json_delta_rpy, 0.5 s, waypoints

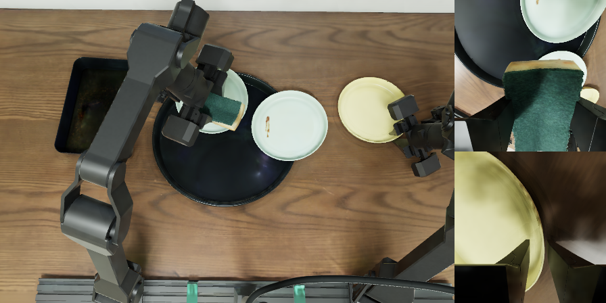R 374 -371 21, 35 21 -91, -80 -43 -41, 16. L 346 72 223, 4 -36 -93, 89 -40 20, 39. Camera 22 42 900, 33 0 -94, 1 -100 0

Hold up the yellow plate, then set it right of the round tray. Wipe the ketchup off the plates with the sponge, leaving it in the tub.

{"right": {"position": {"x": -7.7, "y": 11.1, "z": 45.4}, "rotation": {"roll": -0.4, "pitch": 0.1, "yaw": 1.5}, "grip": 0.33}, "left": {"position": {"x": -0.2, "y": -0.2, "z": 0.7}, "rotation": {"roll": 0.1, "pitch": 0.1, "yaw": 0.1}, "grip": 0.00}}
